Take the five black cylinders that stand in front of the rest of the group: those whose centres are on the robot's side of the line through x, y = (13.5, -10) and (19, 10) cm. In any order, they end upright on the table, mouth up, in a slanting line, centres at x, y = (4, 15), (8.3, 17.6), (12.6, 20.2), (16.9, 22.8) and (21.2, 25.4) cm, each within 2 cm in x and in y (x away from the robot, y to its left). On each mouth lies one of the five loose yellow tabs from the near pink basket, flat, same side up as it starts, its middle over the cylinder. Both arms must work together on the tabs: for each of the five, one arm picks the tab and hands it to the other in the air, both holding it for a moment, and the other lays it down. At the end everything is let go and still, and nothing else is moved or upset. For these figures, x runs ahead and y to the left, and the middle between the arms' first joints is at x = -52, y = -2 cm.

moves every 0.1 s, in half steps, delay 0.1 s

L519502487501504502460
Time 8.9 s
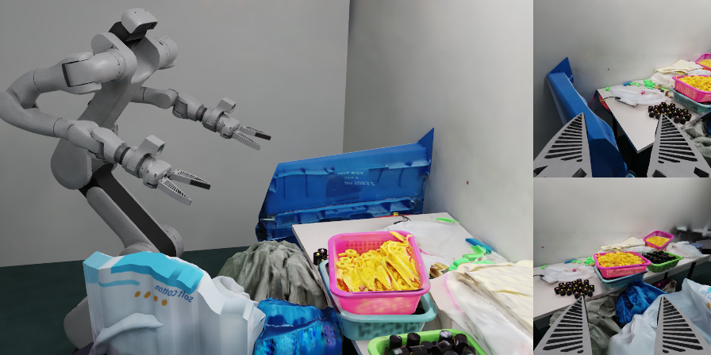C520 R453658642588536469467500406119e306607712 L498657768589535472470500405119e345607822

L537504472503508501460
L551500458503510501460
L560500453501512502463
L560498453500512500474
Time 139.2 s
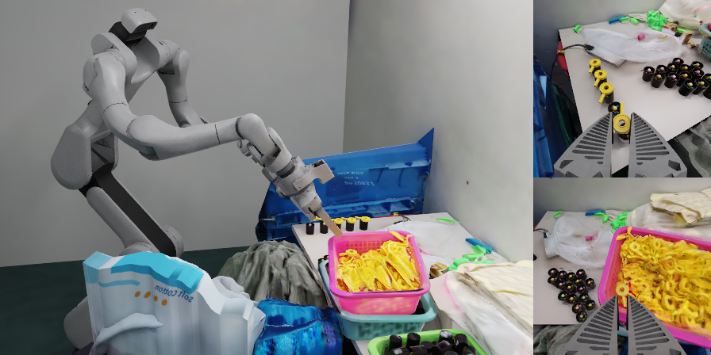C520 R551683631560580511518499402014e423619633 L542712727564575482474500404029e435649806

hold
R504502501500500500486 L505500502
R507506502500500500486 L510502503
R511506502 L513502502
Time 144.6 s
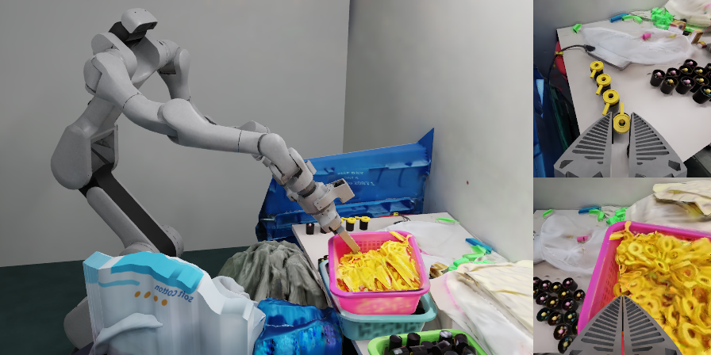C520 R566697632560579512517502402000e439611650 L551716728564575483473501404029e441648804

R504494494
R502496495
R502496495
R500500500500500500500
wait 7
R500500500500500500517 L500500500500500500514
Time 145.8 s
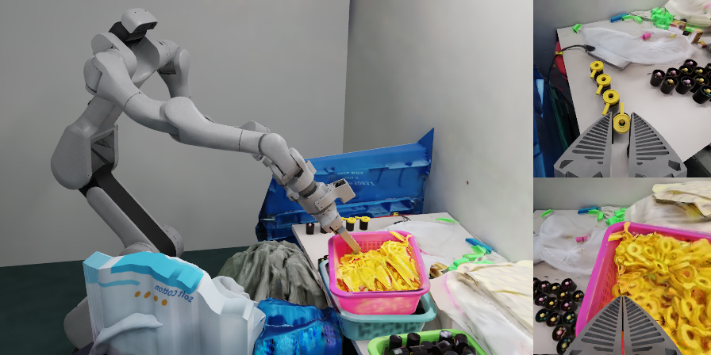C520 R566697631560579512517502402000e440611650 L551716728564575483473501404029e441648804

R500500500500500500517 L500500500500500500510
R499500498500500500514 L500500500500500500506
R499500498500500500505
hold
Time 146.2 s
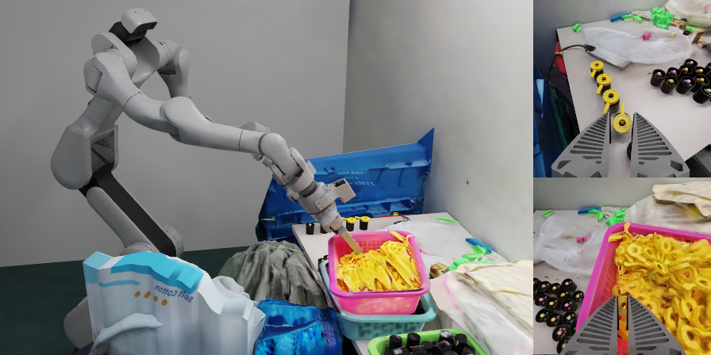C520 R566697632560579512517502402015e440611650 L551716729564575483473501404037e441648804

hold
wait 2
R497486499 L492482501
R495472498498498501500 L486464503
R480474492499494504500 L470452506
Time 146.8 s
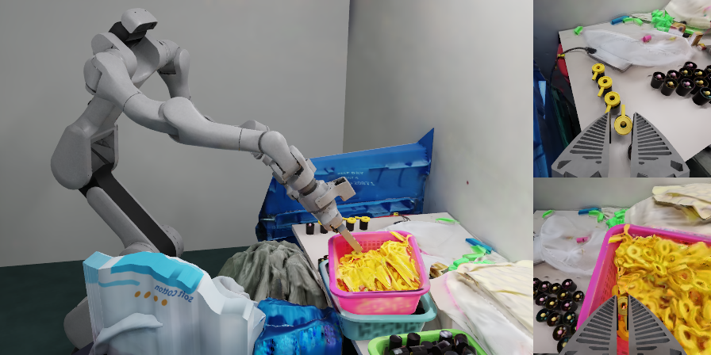C520 R566694631559580512518500402016e439611648 L551712729564575483474501404037e440648804

R471484489500490506500 L462448505
R476486485497490503500 L465458502
R485488486496494501500 L467468501
R487496492499496503500 L469474503
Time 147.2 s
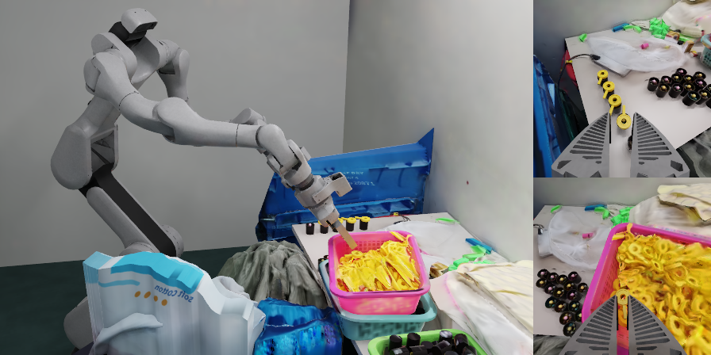C520 R561691629556581515524501403016e437610643 L545702731564575483474501404037e436650804

R487500494499496503500 L473478501
R494496494 L477482502
R496496495498496501500 L479486501
R496498499 L485494501
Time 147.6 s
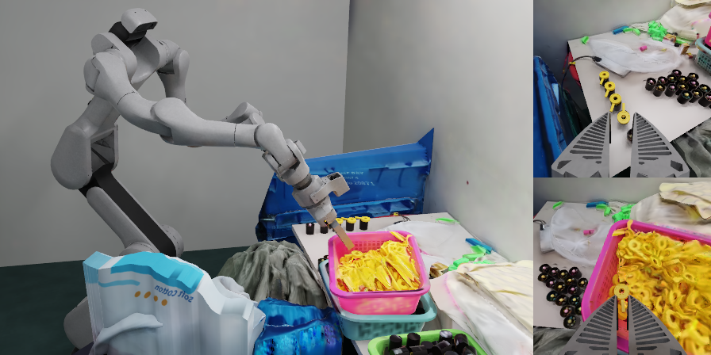C520 R558692628554583516527501404016e436610641 L541698732564575483474501404037e433651802

R501494497 L487496500
R504494499 L488494502e486508484
R503496501 L487494500e485508482
R503496501 L484494497
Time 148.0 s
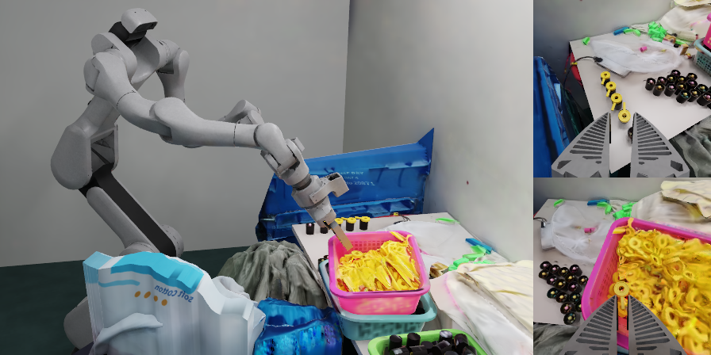C520 R558691628554583516527501404016e435610641 L540696732564575483474501404037e431652801

R503496501 L487494500
L490496501
L491500499
L494502500
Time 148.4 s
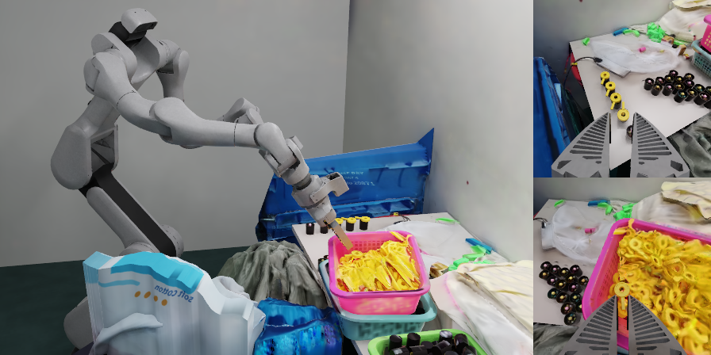C520 R558691628554583516527501404016e435610641 L539695732564575483474501404037e430652799

L494502500
L494502500
L496502499
hold
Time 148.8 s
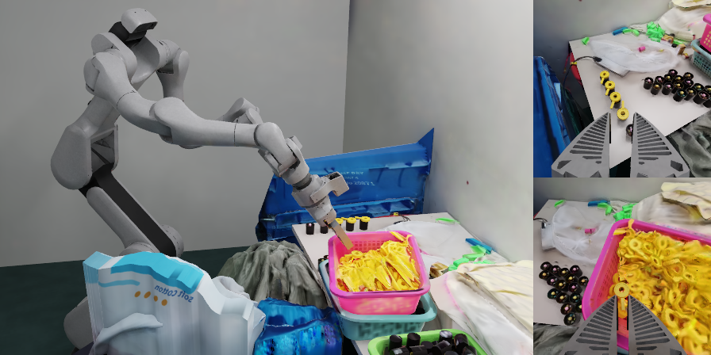C520 R558691628554582516527500404016e435610641 L538695732564575483473501404037e430653799

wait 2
R503506501500500500506
R504510501500500500506
R505512502
R505510502
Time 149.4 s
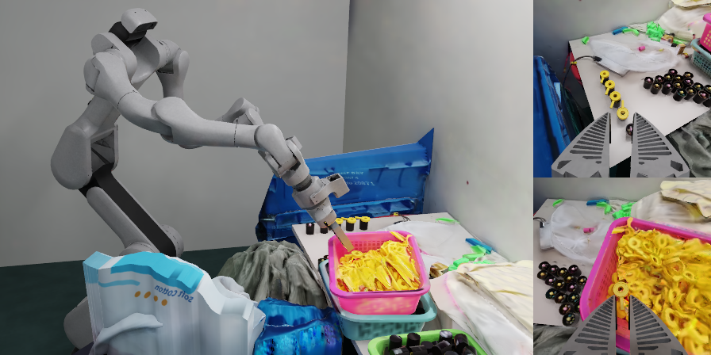C520 R559693628554583515527501404020e436610642 L538695732564575483473501404037e430653799

R503510503
R503510503
R503512503
R503512503
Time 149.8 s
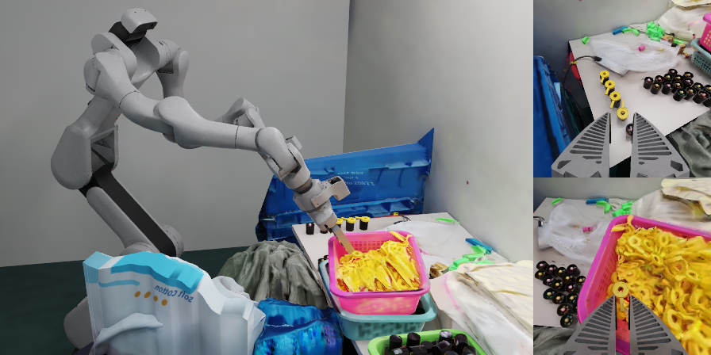C520 R559695628554583515527501404020e437610644 L538695732564575483473501404037e430653799

R503510503
R503510503
R503510503
R503512501
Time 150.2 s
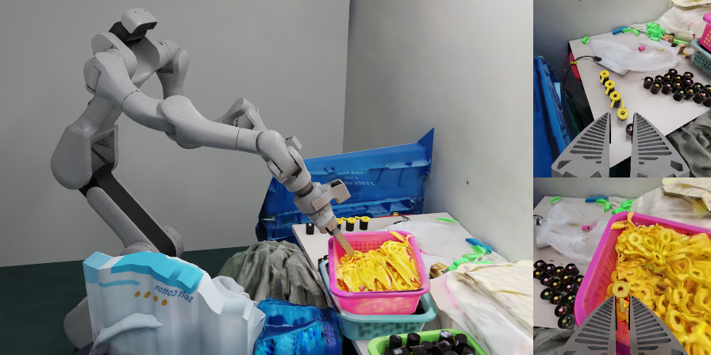C520 R560697628554583515527501404020e439610647 L538695732564575483473501404037e430653799

R501512502
R501512504
R501508502
hold
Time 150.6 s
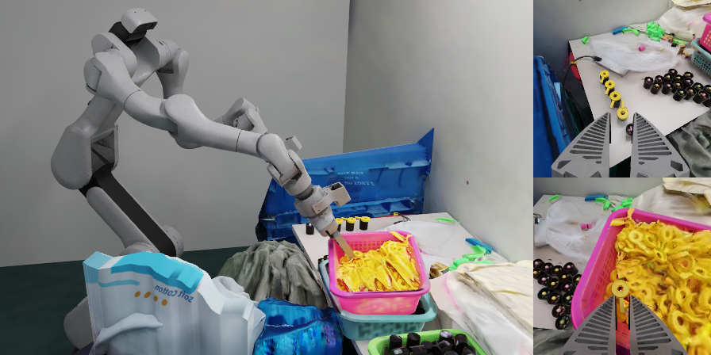C520 R560699628555582515527500404020e440609649 L538695732564575483473501404037e430653799

hold
hold
hold
R498502501500500500479
R498502501500500500479
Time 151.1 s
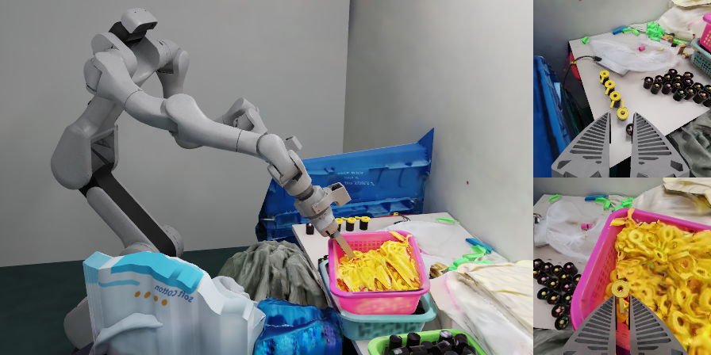C520 R561698629555582516527500404005e441609650 L538695732564575483473501404037e430653799

R497504499501500502495
R496506501501500502495
R498502501498500501495e496504495
R498478501 L501498496499508498500
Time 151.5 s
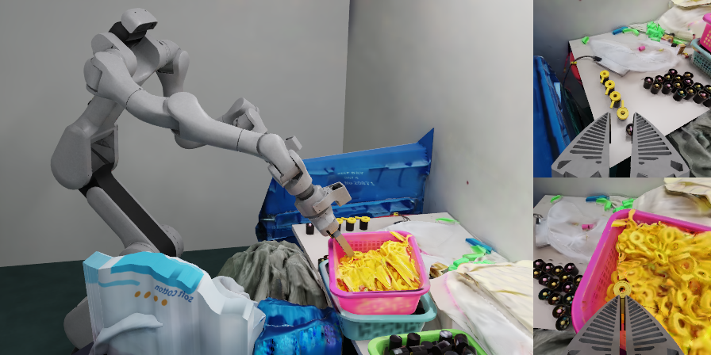C520 R561698629554582515528500404005e440608649 L538695732564575483473501404037e430652801

R497456499 L502496493501516497500
R498438507502498499495 L506494492502522495500
R498430513501494497495 L506490487502526495500
R500438511499494498495 L508488493502522495500
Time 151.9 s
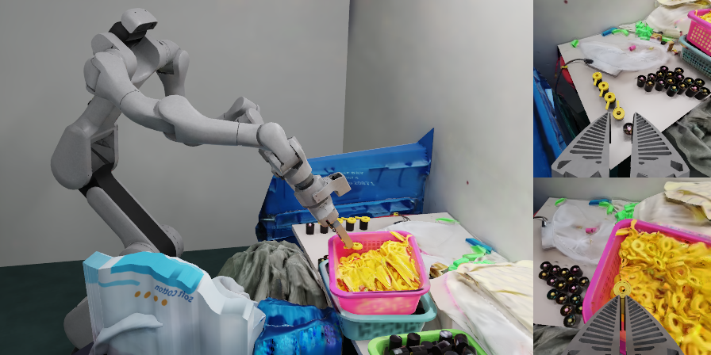C520 R559689630554583516530500405005e436609642 L537695730562574474459502409037e434648809

R496450529499486496495 L511486490504524492500e546444581
R492452554499476492495 L510486481503532490500e558424596
R491472539500484494495 L521488505504520492500
R486492543499482496495 L518488504504518492500
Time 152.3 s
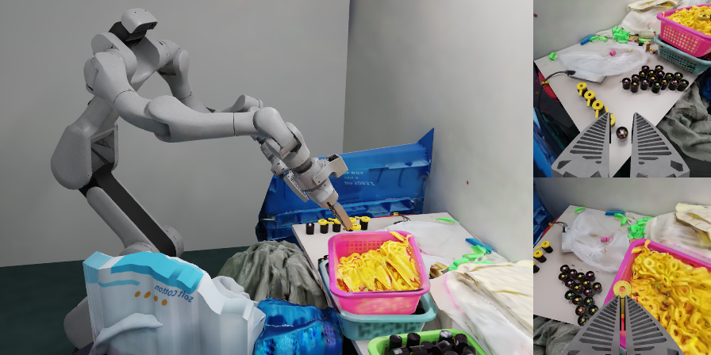C520 R558680637555581521540497409005e432608635 L538693727559573464443505418037e442638823

R484492561498472494495 L511488490502526493500
R487490553498476494495 L513488495502522493500e537430550
R488498549497476492495 L516488498503522490500e537428544
R485508565497470492495 L516486492503528490500
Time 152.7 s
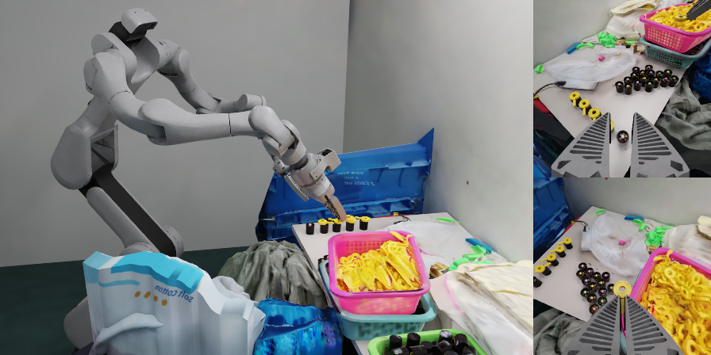C520 R555678648554579530555494417005e428610632 L537692723554571454430507429037e448627831

R487510553498476494495 L518486496502522493500
R489510553497476492495 L518484496502522493500
R484514563495472493495 L513486489504528492500
R485514554498476494495 L517484494502522493500
